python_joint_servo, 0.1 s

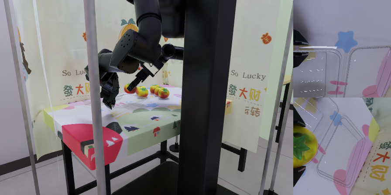R joints 10 -18 42 -118 -21 54 -10, 301 48 100, 47 50 -73, 64 -76 -11, 69. L joints 36 22 9 -118 61 58 16, 245 227 47, 39 -32 -86, 14 -90 40, 12. Camera -656 837 404, 69 -67 -28, -69 -72 0
right.servo_j([0.172, -0.310, 0.733, -2.057, -0.359, 0.942, -0.177])
right.gripper.move(0.069)
left.servo_j([0.630, 0.384, 0.152, -2.058, 1.072, 1.013, 0.278])
left.gripper.move(0.012)

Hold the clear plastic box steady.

right.servo_j([-0.030, -0.285, 0.926, -1.938, -0.271, 0.896, 0.050])
right.gripper.move(0.063)
left.gripper.move(0.005)
